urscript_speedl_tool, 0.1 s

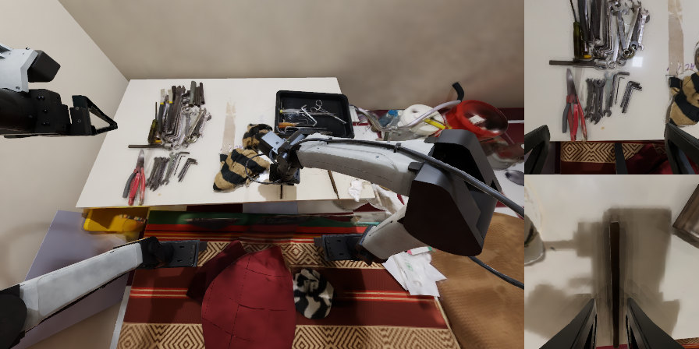R 82 541 187, 0 100 0, 100 0 -9, 26. L -370 254 213, -1 88 48, 100 -1 4, 98. Camera 562, 1 93 37, 100 -1 0

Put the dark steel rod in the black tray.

speedl(in_tool([0.001, 0.002, 0.013, 0.00, 0.00, 0.00]), a=5) # right
rq_move(189) # right
speedl(in_tool([0.000, 0.000, 0.000, 0.00, 0.00, 0.00]), a=5) # left
rq_move(0) # left
